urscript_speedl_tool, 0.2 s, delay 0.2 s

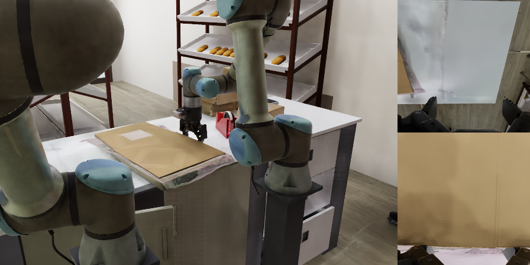R -24 541 1355, 0 100 0, -65 0 76, 88. L -471 136 938, -29 88 38, -82 -2 -58, 87. Camera 550, 0 34 94, 100 0 0

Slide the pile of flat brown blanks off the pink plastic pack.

speedl(in_tool([0.060, 0.008, -0.001, 0.00, -0.01, 0.08]), a=5) # right
rq_move(1) # right
speedl(in_tool([0.000, 0.000, 0.000, 0.00, 0.00, 0.00]), a=5) # left
rq_move(0) # left
